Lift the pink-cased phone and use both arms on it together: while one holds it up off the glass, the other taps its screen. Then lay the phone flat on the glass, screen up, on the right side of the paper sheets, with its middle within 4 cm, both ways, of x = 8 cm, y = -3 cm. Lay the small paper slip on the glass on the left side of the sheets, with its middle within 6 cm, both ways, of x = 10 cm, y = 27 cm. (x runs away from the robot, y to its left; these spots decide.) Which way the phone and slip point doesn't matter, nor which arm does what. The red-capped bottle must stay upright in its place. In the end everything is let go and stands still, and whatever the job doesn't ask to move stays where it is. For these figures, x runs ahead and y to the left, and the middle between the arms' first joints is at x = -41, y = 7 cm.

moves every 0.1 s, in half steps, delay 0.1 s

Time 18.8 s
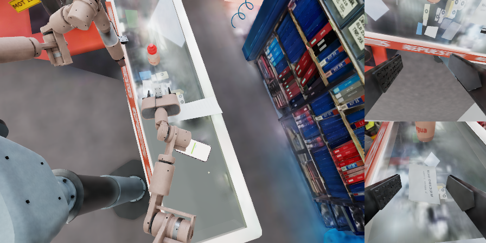C575 R476744349488569571599501516081e484689220 L434723380500600500544500410082e383686381

R508442467
R511436445e558506457
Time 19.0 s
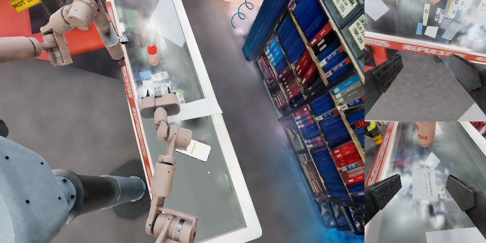C575 R476737346487569572599501516081e488690217 L434723380500600500544500410082e383686381

R513450444e557502459
R516460455
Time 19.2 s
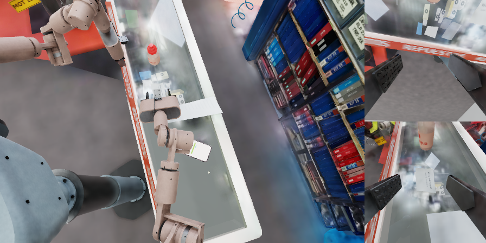C575 R477731340488569572599500516081e493690213 L434723380500600500544500410082e383686381

R508478477
R503496492
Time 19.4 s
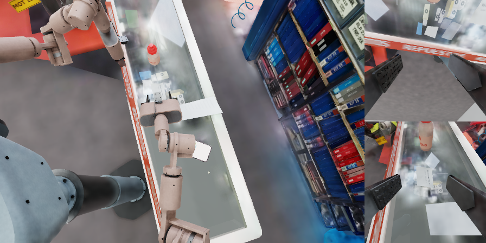C575 R479728337488569572599500517081e495690211 L434723380500600500544500410082e383686381

hold
hold
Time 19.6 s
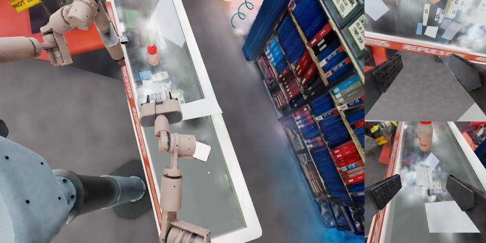C575 R479728337488569571599500517081e496690211 L434723380500600500544500410082e383686381

hold
hold
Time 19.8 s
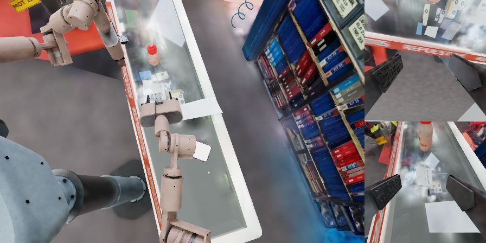C575 R479728337488569571599500517081e496690211 L434723380500600500544500410082e383686381

hold
hold
